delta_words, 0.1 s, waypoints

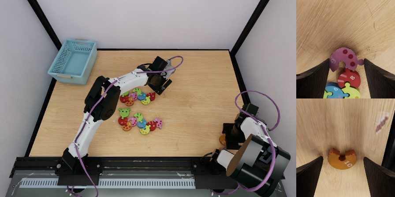R 391 832 245, 25 97 -3, -11 0 -99, 75. L 58 816 541, 37 85 38, 67 4 -74, 62. Camera 849, 0 86 50, 100 0 0

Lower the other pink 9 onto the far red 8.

R right 1 tipaway 0 open 1 L right 4 up 1 near 5 tipnear 1 cw 2 tipright 3 close 13
